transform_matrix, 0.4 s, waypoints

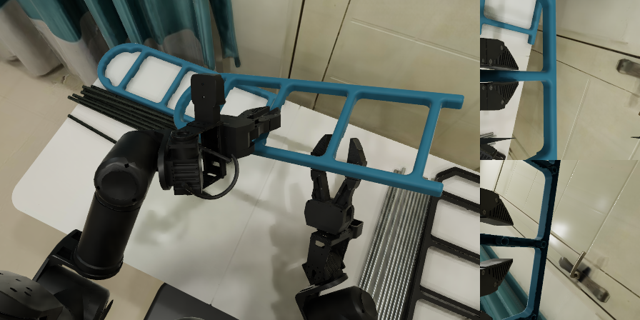R 491 -27 293, 80 25 54, 6 87 -49, 46. L 500 121 274, 79 -23 -57, 1 -92 38, 16. Camera 150 28 888, 35 16 -92, 42 -91 0
right matrix: 0.591 0.060 0.805 0.491 -0.428 0.869 0.249 -0.027 -0.684 -0.491 0.539 0.293; gripper: 0.046
left matrix: 0.619 0.006 0.786 0.500 0.305 -0.923 -0.233 0.121 0.724 0.384 -0.573 0.274; gripper: 0.016

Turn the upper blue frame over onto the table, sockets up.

right matrix: 0.570 -0.005 0.821 0.497 -0.305 0.927 0.218 -0.022 -0.763 -0.375 0.527 0.302; gripper: 0.045
left matrix: 0.618 0.004 0.786 0.500 0.302 -0.925 -0.233 0.121 0.726 0.381 -0.573 0.276; gripper: 0.000
